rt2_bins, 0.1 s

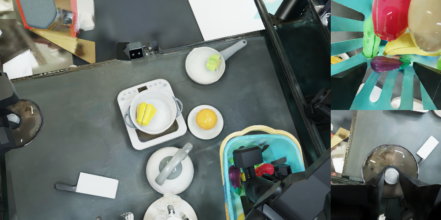R -139 -299 188, -4 22 -98, 97 22 1, 23. L 118 176 43, -32 -8 -94, 95 -6 -32, 85. Camera 119 -29 781, -30 9 -95, 27 96 1

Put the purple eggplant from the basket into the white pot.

0 128 128 128 128 128 128 205 128 128 126 128 128 128 4
